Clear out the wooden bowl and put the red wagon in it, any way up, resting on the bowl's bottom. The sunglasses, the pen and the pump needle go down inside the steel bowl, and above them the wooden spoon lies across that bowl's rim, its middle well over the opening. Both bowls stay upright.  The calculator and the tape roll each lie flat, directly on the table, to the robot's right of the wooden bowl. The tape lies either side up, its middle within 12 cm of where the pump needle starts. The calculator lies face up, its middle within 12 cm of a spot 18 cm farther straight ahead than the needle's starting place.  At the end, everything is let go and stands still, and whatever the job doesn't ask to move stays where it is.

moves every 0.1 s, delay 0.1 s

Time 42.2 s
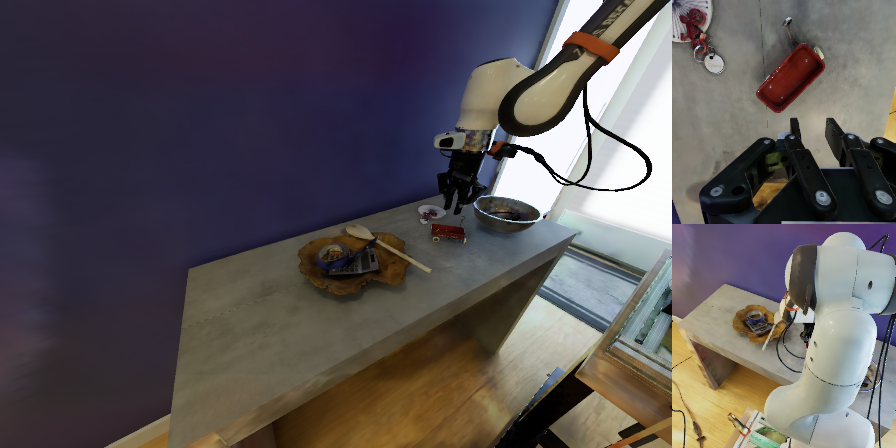C532 R580580391499600499543500410032e652435345

R410507479501490499500
R409507479501490498500
R408508479502490498500
R408508480502490499500
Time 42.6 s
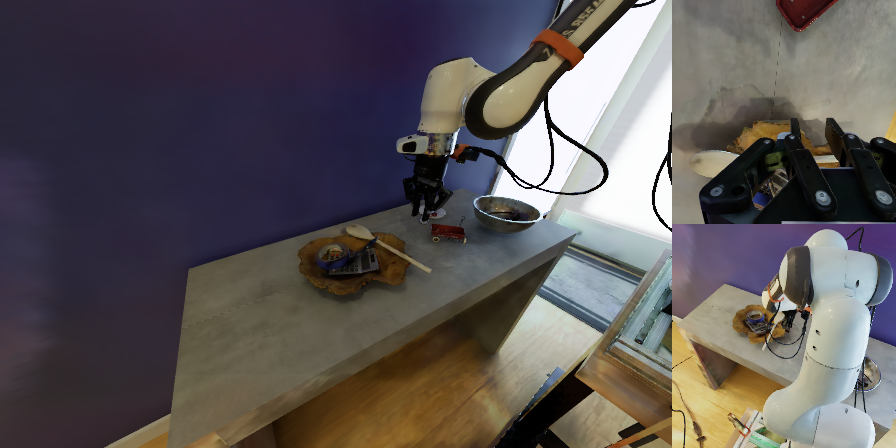C532 R554579383499600498555499417032e641442349

R409509480502490499500
R418512484502491499500
R427515487502493498500
R447520493502496498500
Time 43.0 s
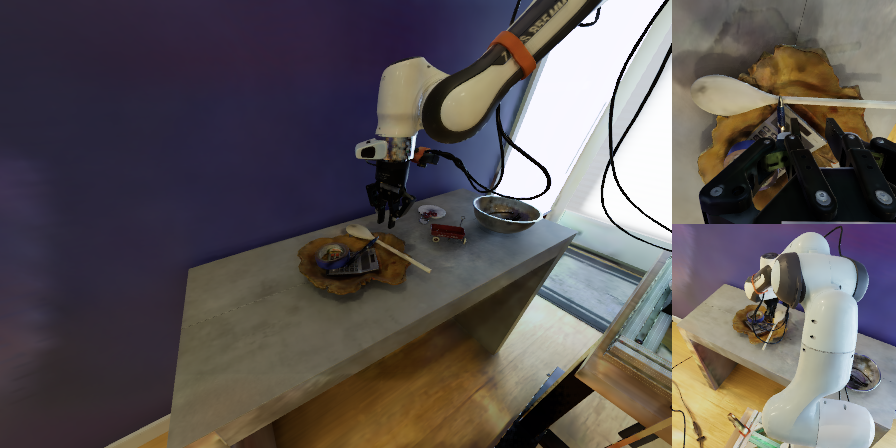C532 R530579375499600498565499424032e629452351

R464522498503498499500
R479519503503499499500
R489513505504500499500
R494507504504501499500
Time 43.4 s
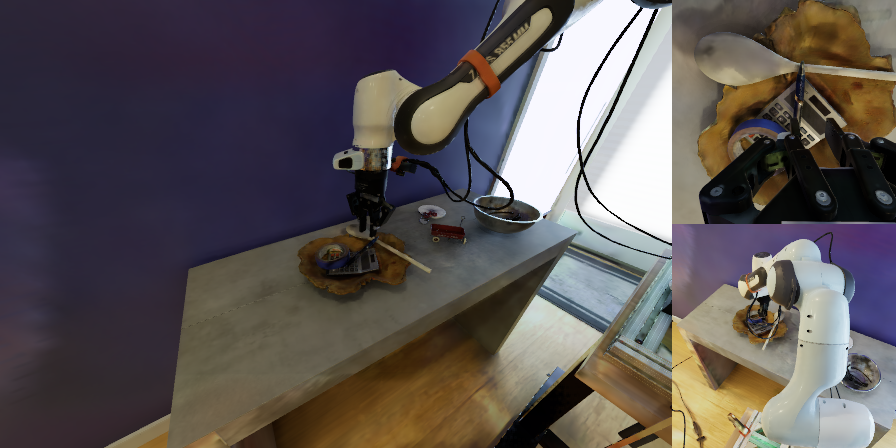C532 R520584373499600496568498427032e622460353

R496503503504501499500
R497502502504500499500
R498502502504500499500
R498503501503501499500
